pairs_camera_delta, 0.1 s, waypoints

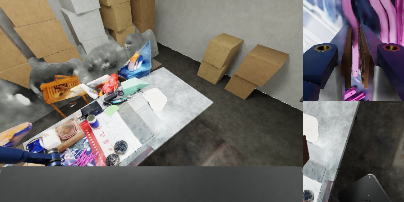R 508 20 384, 1 8 100, 78 62 -5, 75. L -500 546 880, 0 64 77, -87 38 -32, 5. Base. Camera 1049, 0 -63 -78

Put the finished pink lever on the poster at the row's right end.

R: position x=+0 y=+0 z=+0 rotation rx=+0.0 ry=+0.0 rz=+0.0 | L: position x=+0 y=+1 z=+0 grip=+13 | base forward=+0 left=+0 turn_left=+0.0
